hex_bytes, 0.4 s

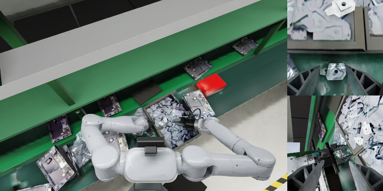R 205 1098 385, -79 54 29, 51 84 -17, 38. L 36 1272 389, 32 93 18, 50 0 -87, 41. Camera 1292, -1 88 48, 100 1 0

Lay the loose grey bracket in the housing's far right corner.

80080080080080080080B8907F868E805802804913
